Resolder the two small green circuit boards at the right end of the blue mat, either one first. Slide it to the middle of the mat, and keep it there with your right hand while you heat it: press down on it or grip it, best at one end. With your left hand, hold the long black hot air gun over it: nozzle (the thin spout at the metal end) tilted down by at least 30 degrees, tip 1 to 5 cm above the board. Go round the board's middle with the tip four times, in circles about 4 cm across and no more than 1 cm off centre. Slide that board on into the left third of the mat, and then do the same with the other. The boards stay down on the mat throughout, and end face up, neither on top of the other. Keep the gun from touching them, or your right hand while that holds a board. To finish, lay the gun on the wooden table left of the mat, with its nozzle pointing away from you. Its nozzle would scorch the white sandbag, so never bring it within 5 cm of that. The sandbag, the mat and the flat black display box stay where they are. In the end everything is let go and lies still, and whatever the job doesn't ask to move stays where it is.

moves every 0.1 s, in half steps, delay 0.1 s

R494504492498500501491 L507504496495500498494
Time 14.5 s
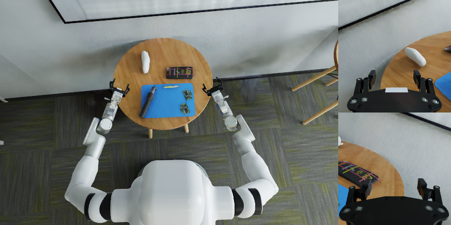C573 R551798383467513593412530464070e597768247 L431797381520519596410465526070e401765241

R487508484495500503491 L514506492492502498494
R472518469491498505494 L529508482484502495500
R462524459488498507500 L537516476477502494500
R456528451483498507500 L547512473476504493500
R451528447483498507500 L547514473474502494500
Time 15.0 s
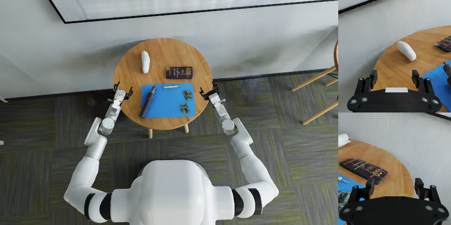C573 R546802377466519592411525462062e597768244 L437801377522532592409472531065e401765240

R459522456488498507500 L539510479479502495500
R460524455488498507500 L541510478479502495500
R457526453486500508500 L544514477475500495500
R459524456488500507500 L543508479479500495500
R458526455487498505500 L543508479480500497500
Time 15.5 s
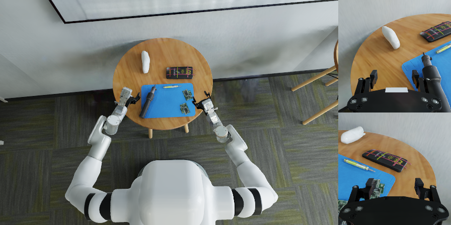C573 R535808366464528589410515459062e596769238 L447805370524551582408484537065e402765240

R456528451485500506500 L544514477476500497500
R459524456488500507500 L544510481480500497500
R463524461488500507500 L539510484483498498500
R470526464488500504500 L535514481481498499500
R469524467490500503500 L534512484483500498500
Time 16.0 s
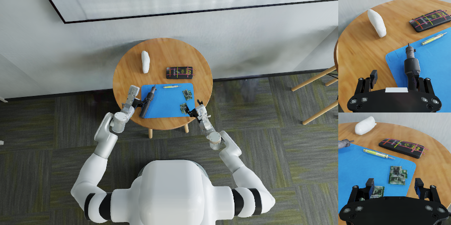C573 R526815355463537585409506458062e593771233 L457811364524568570407494537065e407768244

R474520473493500504500 L528508489487500498500
R484510483 L515504494493498499500
R489510488496500502500 L511508494493498499500
R489508488496500502500 L512510493493498499500
R488510486495500503500 L513508495494498501500
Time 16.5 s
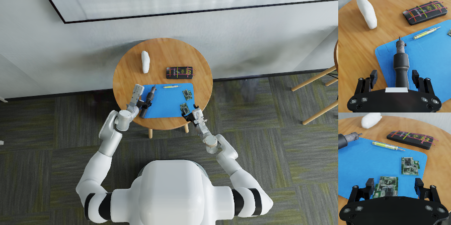C573 R522819351462540584409502458062e592772231 L461813362524573564407498537065e411769246

R489510488 L512506493494500501500
R490508490496500500500 L512506493495500498500
R489508488 L509508495495500498500
R490506490 L509508495493498499500e499496512
R494506492498500501500 L506504499e495494512
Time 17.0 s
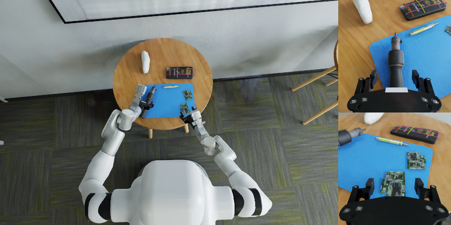C573 R520821349462542582409501458062e591772230 L464814360524576561407500536065e413770247

R498504496
hold
hold
hold
R498510505498504501500 L500514504501500502492
R496520514498508501500 L503528510501500502491
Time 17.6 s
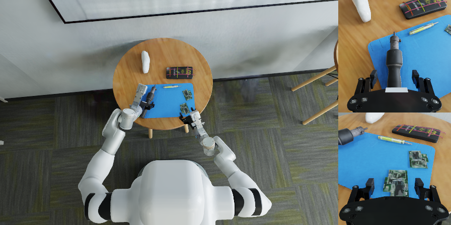C573 R519822348463542582409500459062e590773230 L464815360523577560407500536063e413769249

R494520514 L505534509500500500494
R497512511 L506530508
R499510507502502499500 L504524507
R498508505 L505518504
R497504504 L504510503
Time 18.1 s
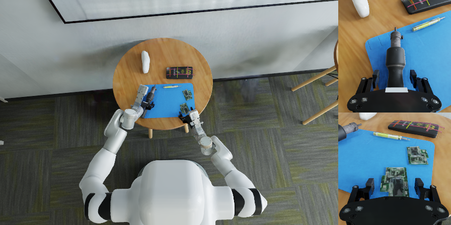C573 R518825350465543584408500462062e587774231 L465822362523577560407500536057e413769250

R500502504 L505510502
R499504503 L504512503
R498506501 L503514501e495496507
R498504501 L503514501e494496506
L500510500
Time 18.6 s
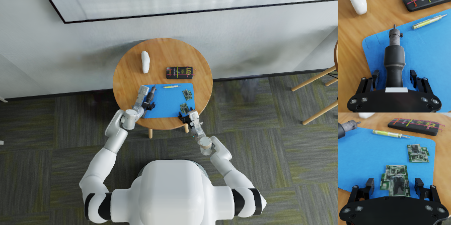C573 R518827350466542584407500462062e586775232 L465825363523576560407500536057e414769251

L500504500
hold
hold
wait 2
R500502500500500500478 L500500500500500500460
R500500500500500500478 L500500500500500500460
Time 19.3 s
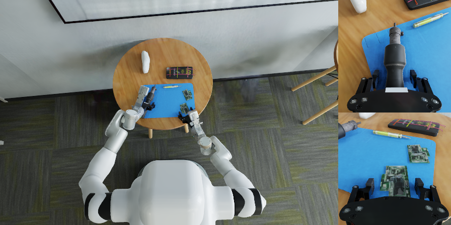C573 R518827350465542584408500462055e586775232 L465826363523577560407500536046e413769251

R503500501500500500485 L500500500500500500460
R503502501500500500495 L500500500500500500472
R503502501500500500495 L500500500500500500472
R503500501500500500495 L500500500500500500472
R503500501500500500505
hold
R503496501497502499500 L501480497496502502490
R501492502494502497500 L500462496494506501490
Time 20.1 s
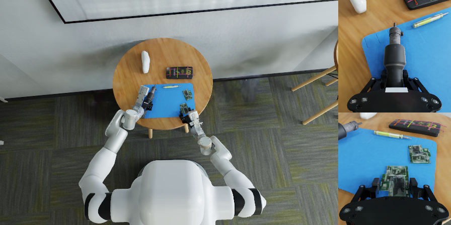C573 R518827351465543583408500462046e585775233 L465826362523578558407500536029e412768253

R485492510494498497500 L503442496488512502490
R469490519497494499500 L501432497482518505490
R449492527498492501500 L504434500481522508490
R436494534498492501500 L504444500480524509490
R431494537498490501500 L506456499476524510490e461412589
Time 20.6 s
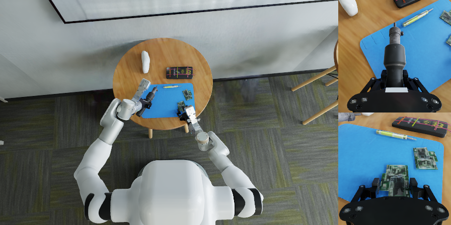C573 R513826355464547581409500459046e583776237 L466814359527587542413503549029e409761262

R430494535500490500500 L501462502477522512490e453382600
R455492522501494502500 L490478507489514513490
R458494518501494502500 L491480509491512514490
R460496519500494500500 L505484497485514510490
R457492521500492500500 L501478506488514511490
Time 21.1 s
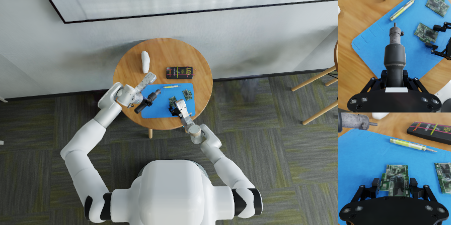C573 R502827361460548578411500454046e576777246 L467808358525594522421506561029e403741279

R464494517500494500500 L504478507487516514490
R470494516 L510480502483518516490
R475494509 L506482506489514513490
R484496504 L502488508490512512490
R491498500 L508492502489514513490
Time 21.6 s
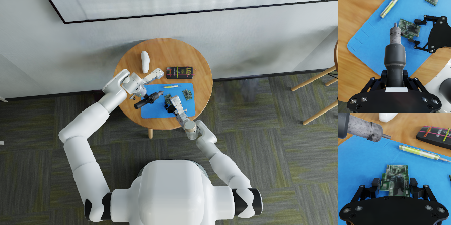C573 R496827365458549576412500452046e572777251 L469804358516599505430508571029e410722293

R493500499 L514490504487514514490e562434540
R492500498 L507492505493508508490e544444527
R492500498 L497496511497508511490
R492500498 L505502504490510512490
R492500498 L513500502493510508490
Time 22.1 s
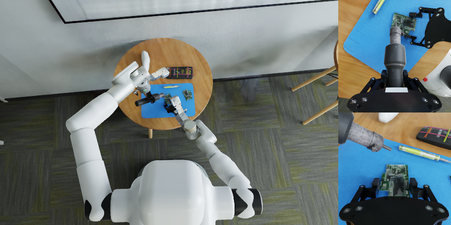C573 R496827365458548577412500452046e571777251 L471804358508600495436509576029e420712299

R494500497 L503498505498504505490
R494500497 L497498504e511488503
R494500497
R494500497
R496500497
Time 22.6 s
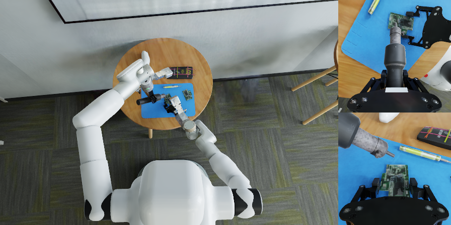C573 R495827365458548577412500452046e571777252 L472804358505600493438508578029e426709301

hold
hold
hold
hold
hold
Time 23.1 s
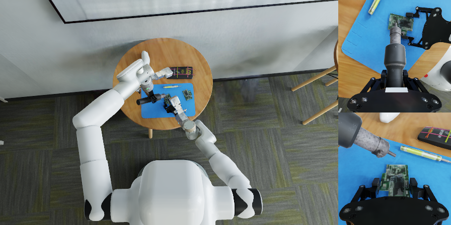C573 R495827365458548577412500452046e571777252 L472803358505600493438508578029e427709301

hold
L520500503
L537500505501498502490
L540502486
L531502470
L514502458e478490496
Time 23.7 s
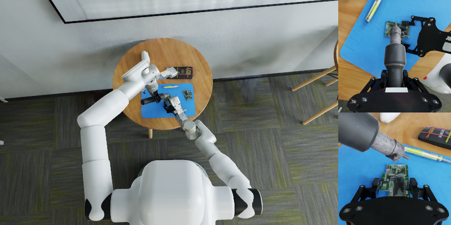C573 R495827365458548577413500451046e571777251 L478803357503600494437507577029e429710301

L501500454e468482495
L471500468
L464500474
L462500493
L463498506e495466498
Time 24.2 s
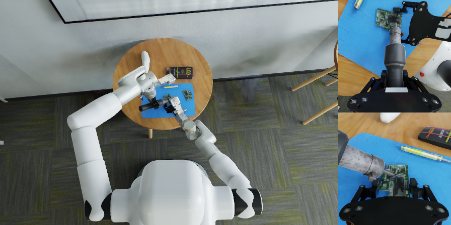C573 R495827365458548577413500451046e571777251 L475804350504600494437507578029e422708300

L471500527e518462504
L472498542
L496500543
L513500541
L531502524
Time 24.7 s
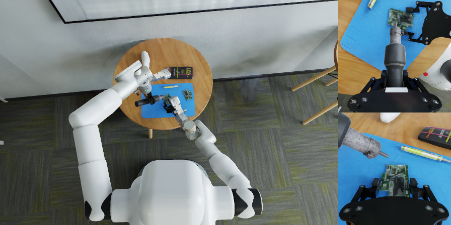C573 R495827365458548577413500451046e571777251 L471803357504600493438508578029e426703301

L538502512e547498507
L537502489e527492504
L527500479
L514500463
L505500454
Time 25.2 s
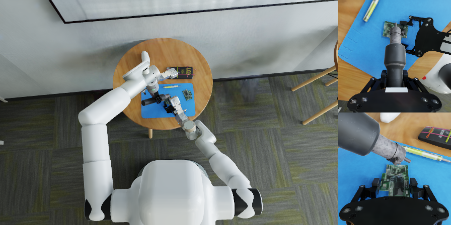C573 R495827365458548577413500451046e571777251 L479803356504600494437507577029e433703302

L484500461
L473500467e471468493
L463500486e485464492
L453500505
L462500522
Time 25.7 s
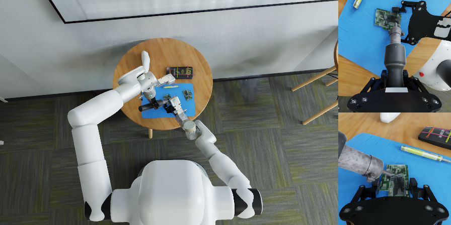C573 R495827365458548577413500451046e571777251 L474803350504600493438508578029e427698301

L475500534
L495500541
L510502540
L528502528
L534502518
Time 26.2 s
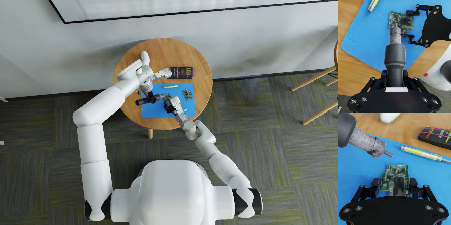C573 R495827365458548577413500451046e571777251 L472803358504600493438508578029e431699302

L536504495
L537502480
L524502464
L514502454e469498496
L489500458
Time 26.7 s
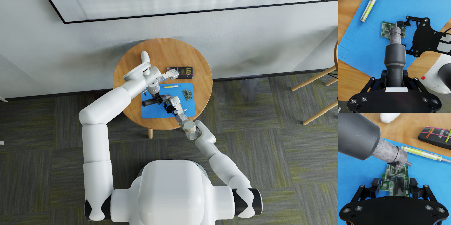C573 R495827365458548577413500451046e571777251 L479804355504600494437507578029e434700302

L479498461
L465500480
L462500493e480482492
L466500516e499486498
L468500529
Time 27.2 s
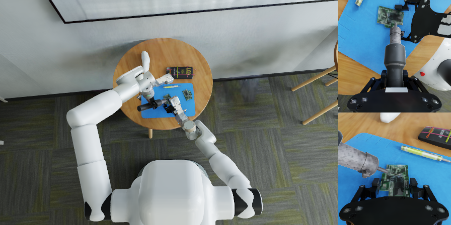C573 R495827365458548577413500451046e571777251 L473804350504600493438508578029e426698300

L488500541
L504500541
L524502532
L531502524
L538504503
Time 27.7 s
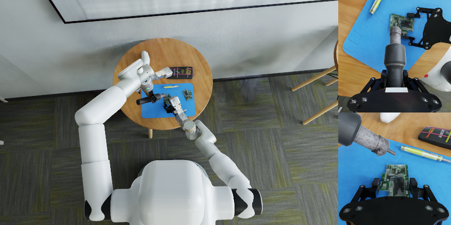C573 R495827365458548577413500451046e571777251 L473803358504600494438508578029e432699302

L536502487e505516502
L529502469e484508500
L522502456
R500498500497498499500 L496502454
R500498500495498498500 L483498459
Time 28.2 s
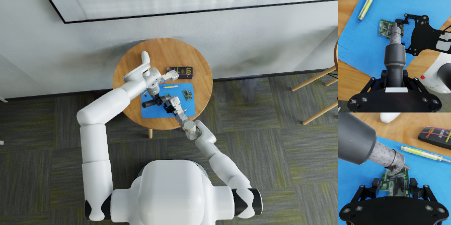C573 R495827365457549576413500451046e571777252 L479804354504600494437507578029e432701302

R499496503 L468498474
R499496503 L463500486e478476493
L462500509e496480497
L461500525
L480500540
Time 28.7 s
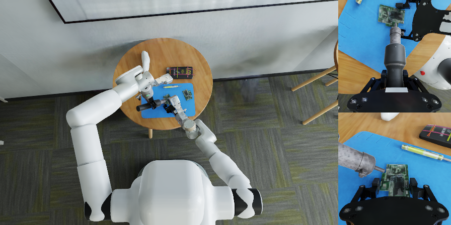C573 R495827364457551575413500451046e571777252 L471803350504600493438508578029e426697300

L497500542
L504502525
L511502517
L519502515
L523502513
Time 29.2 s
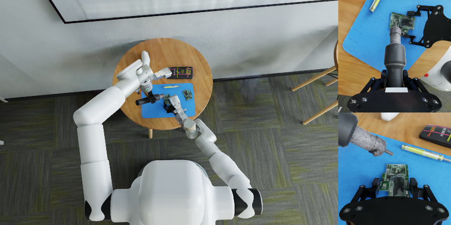C573 R495827365457551575413500451046e571777252 L472803358504600494438508578029e431699302

L511504508e508518502
L507504501e498516501
L515502494
L515500494
L516502492
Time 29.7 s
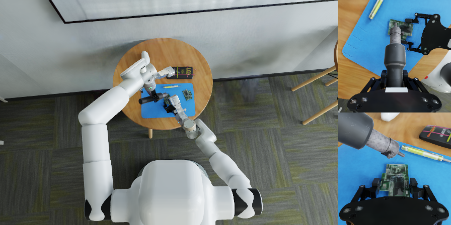C573 R495827365457551575413500451046e571777252 L475803359504600494437507578029e434702302

L518502491
L515502490
L508502494
L504502495
L503502496
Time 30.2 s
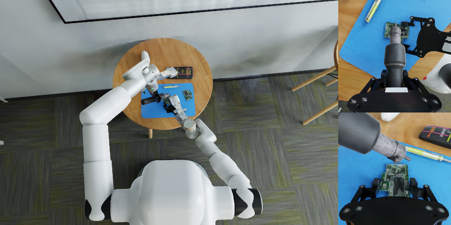C573 R495826365457551575413500451046e571777252 L478803358504600494437507578029e435702302

hold
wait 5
R500500500499500498500 L495496498
R500500500496500497500 L488492499
R486498508494498497500 L479488500
R471496513494494497500 L475484500
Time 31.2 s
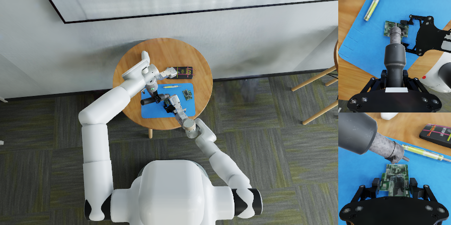C573 R494827365458552574413500451046e570777254 L477802358504600493437508578029e434701302

R451498519496488497500 L468484499
R443502521496486497500 L464482501
R440504523498486496500 L457484500
R439502526499488498500 L454486499
R463504515499492498500 L470492500
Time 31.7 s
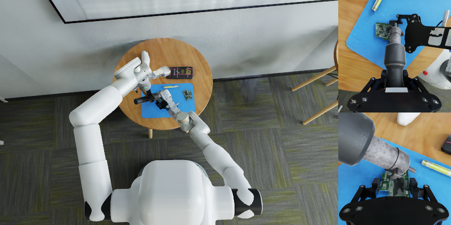C573 R481826370451555568419499442046e564775263 L468799357504600493437508578029e428697301

R471502513499494498500e487484536 L473496501
R468506512498492496500e487480539 L472496499
R469502514500492496500 L468496499
R476502510499494498500 L472496499
R483506507 L477498499
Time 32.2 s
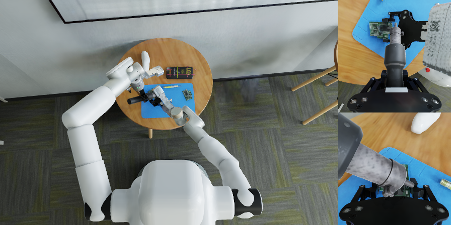C573 R472826373447555565423500437046e559771271 L461798357504600493437508578029e423695299

R488506504498498496500 L478498501
R489504501498496496500e499488519 L481500499
R496506500497498499514e505488518 L482500500
R505508504499500498509 L484498500
R507510501500500496506 L484498500
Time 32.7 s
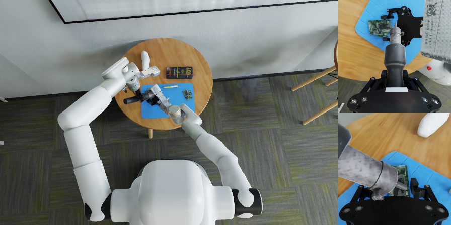C573 R469826374446555563424499435055e558769274 L456797357504600493437508578029e420694298

R504508500 L484498500e484508495
R504506498 L491500500e486510496
R504506500
R504506498
R504504498
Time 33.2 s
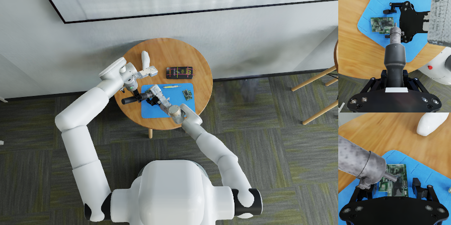C573 R470826374446556563424500435055e558769275 L454797357504600494437508578029e418695298

hold
hold
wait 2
R504484498
R505468497
R529460496502506504500
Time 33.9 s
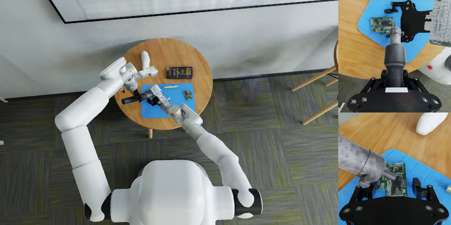C573 R471824374447557563424501435055e560769274 L454797357504600494437508578029e418695298

R554464491503510505500
R549482490502508504500
R550492492502508504500
R561494490505510504500
R569498493504512503500
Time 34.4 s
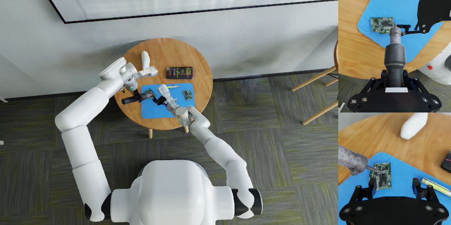C573 R482818373450553568420500440055e569771268 L454797357504600494437508578029e418695298

R567500489502512504500
R570496490505512504500
R568500491505512504500e547500468
R568502491504512503500
R571500489505512502500
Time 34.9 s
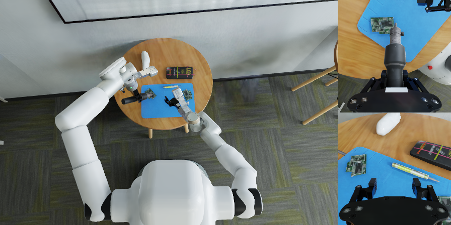C573 R499817371456549575414500450055e579772260 L454797357504600494437508578029e418695298

R567500489504510503500
R562508489502510504500
R558508494504510503500
R553512492504510503500
R542510494503508501500
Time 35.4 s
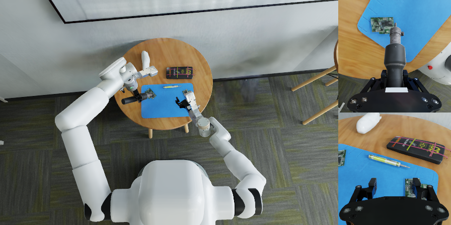C573 R515818369462545581409500458055e587772253 L454797357504600494437508578029e418695298

R524506494
R519504497501504502500
R520504499
R521508498
R520508499500504500500
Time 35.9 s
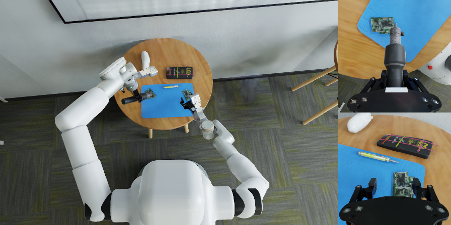C573 R521819368465543583408500461055e590771249 L454797357504600494437508578029e418695298

R517508498
R516510496501504502500
R517508498
R514508497
R509504500
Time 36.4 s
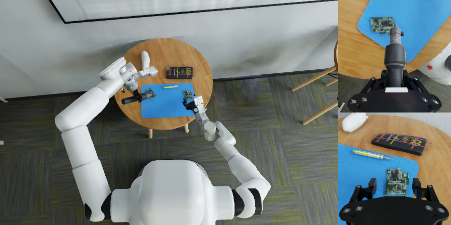C573 R524820368466542584407500463055e591771248 L454797357504600494437508578029e418695298

R504502500
hold
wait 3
R500512504
R498520510
R495516512
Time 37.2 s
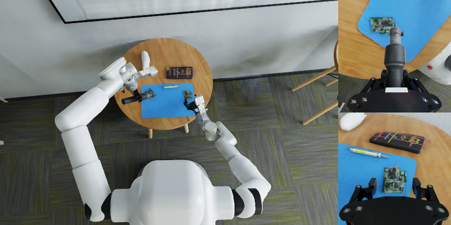C573 R525822368467542584407500463055e591771248 L454797357504600494437508578029e418695298

R493510508
R495510507
R494514506
R496508505
R495508503
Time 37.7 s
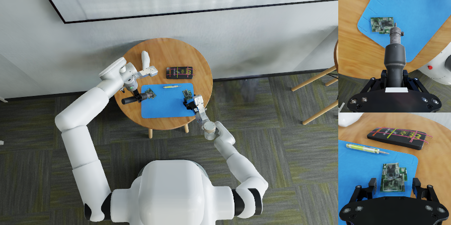C573 R525826370467543584407499464055e588772249 L454797357504600494437508578029e418695298

R497508504
R496506502
hold
hold
hold
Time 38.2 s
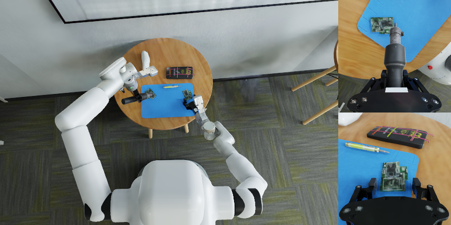C573 R524827370467542584407500463055e588772250 L454797357504600494437508578029e418695298

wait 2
R500502500500500500482 L502500499
R500502500500502500482 L504500500
R502502499500502500487 L509500500
R502502499500500500495 L512500501
R502498499497500499495 L515500499
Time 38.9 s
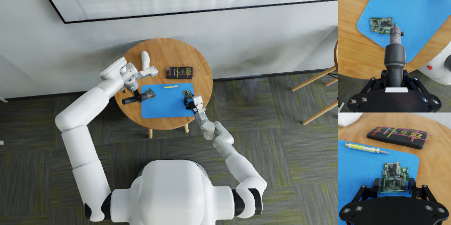C573 R524827371467542585407500464042e587772250 L455797357504600493437508578029e418695298

R502494499494500497495 L516502500
R486494496494498497505 L518502500
R474492494495496498500 L520502499
R452494487497494499500 L521502500
R437494484498492501500 L522504499
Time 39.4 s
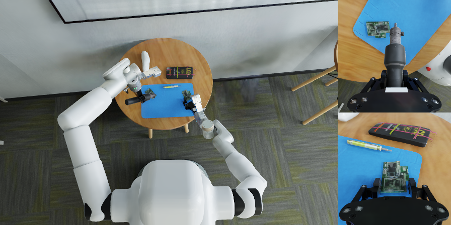C573 R522827369467547582407501463042e587772251 L459798356504600493437508578029e420696298

R432494482499490503500 L522504499
R432494482499490503500 L521506500502498499490
R434496483500490500500 L521508500
R438494485500492500500 L520508499
R459494490 L515504499e515494503
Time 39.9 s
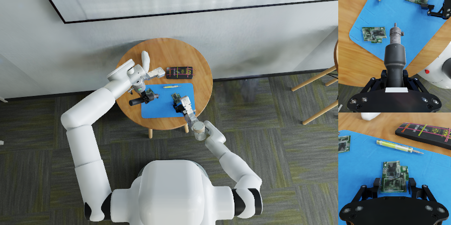C573 R507827365461548579410500456042e583774252 L464799356504600494437507577029e422698299

R467494493500496500500 L512504501e515492503
R469494494500496500500 L506504506
R467494493501494502500 L507504505
R476494497 L508504502
R481496499 L508506502
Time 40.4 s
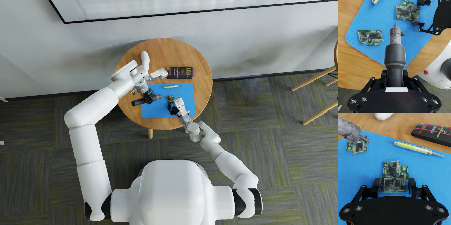C573 R499827362458549577412500452042e579775253 L467801355504600494437508577029e424698300

R481496499 L510506502
R481496499500498500500 L510506502
R486496499 L507504501
R493498499 L508506502
R496502500 L510508502
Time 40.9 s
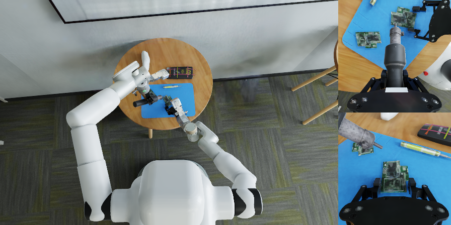C573 R496827362458549576413500451042e578775254 L468802355504600494437508577029e425699300

L508506502
L504500503
hold
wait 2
L518500513
L536500524
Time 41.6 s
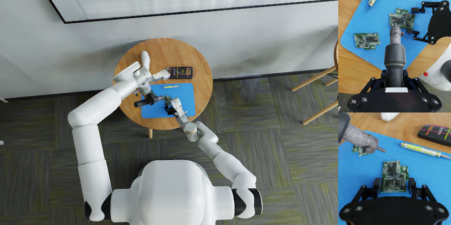C573 R496827362457549576413500451042e578775254 L470803356505600494437508577029e427700301

L542502511
L538502498
L529502478
L524500464
L504500457
